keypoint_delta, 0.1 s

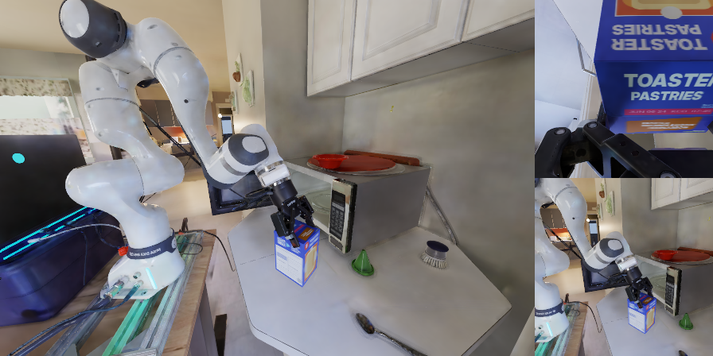R 97 288 395, 42 83 -36, 65 0 76, 85. Camera 493, -1 28 96, 100 4 0

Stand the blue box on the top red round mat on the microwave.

R499490503529498527478499469
